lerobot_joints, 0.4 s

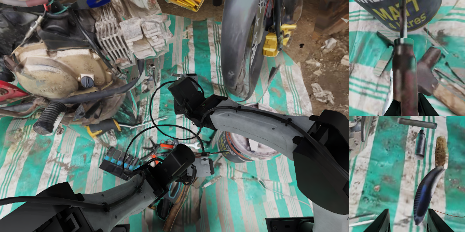R joints 43 132 91 -15 21 32, 446 19 131, 63 10 -77, 9 -99 -5, 35. L joints -52 103 33 23 4 35, 228 -1 108, 36 -58 -73, -93 -15 -35, 17. Camera 133 76 715, 39 -2 -92, -3 -100 1
{"right_j1.pos": 42.8, "right_j2.pos": 131.6, "right_j3.pos": 91.0, "right_j4.pos": -14.9, "right_j5.pos": 20.8, "right_j6.pos": 31.9, "right_grip.pos": 36, "left_j1.pos": -51.8, "left_j2.pos": 103.4, "left_j3.pos": 33.1, "left_j4.pos": 23.5, "left_j5.pos": 4.1, "left_j6.pos": 34.7, "left_grip.pos": 17}

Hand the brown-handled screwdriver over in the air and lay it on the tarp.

{"right_j1.pos": 40.9, "right_j2.pos": 125.5, "right_j3.pos": 86.7, "right_j4.pos": -14.7, "right_j5.pos": 10.0, "right_j6.pos": 19.7, "right_grip.pos": 37, "left_j1.pos": -36.1, "left_j2.pos": 96.4, "left_j3.pos": 30.0, "left_j4.pos": 22.6, "left_j5.pos": 21.6, "left_j6.pos": 58.1, "left_grip.pos": 0}
